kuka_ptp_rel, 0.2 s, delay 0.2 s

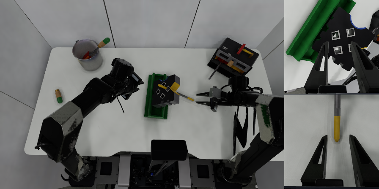R joints -3 111 -51 11 57 -76, 322 -206 42, 22 83 -52, 98 -18 13, 34. L joints -34 103 -84 30 -10 -80, 334 74 148, 41 -50 -76, 53 -55 65, 35. Camera 8 42 824, 39 3 -92, 3 -100 -2

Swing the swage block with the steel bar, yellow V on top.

R: PTP_REL {A1 -0.06, A2 0.14, A3 0.14, A4 -0.37, A5 0.58, A6 0.21}
R: GRIP(35.0)
L: PTP_REL {A1 -2.16, A2 1.38, A3 -2.93, A4 0.98, A5 1.73, A6 -1.94}
L: GRIP(34.5)
